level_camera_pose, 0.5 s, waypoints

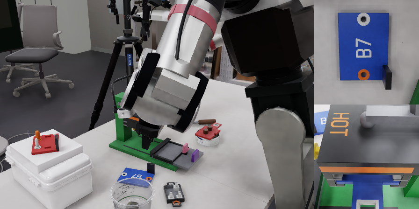R -2 448 1075, -44 58 -68, -84 0 54, 40. L -24 451 788, -18 98 5, 27 0 96, 33. Camera 590, 0 39 92, 100 0 0
R499612519456558432416500554040 L494613447482598505527500596033

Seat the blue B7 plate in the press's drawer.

R500612519456558432416500554040 L496616448483598506528499596028
